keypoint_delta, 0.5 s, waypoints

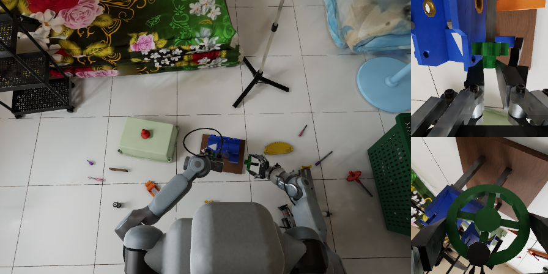R 226 1373 330, -63 57 52, -11 60 -79, 84. L 25 1334 355, 16 91 39, -18 42 -89, 14. Camera 1515, 0 95 32, 100 0 0

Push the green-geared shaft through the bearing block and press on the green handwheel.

R500500500500508490502493510 L501514504504495510499507486
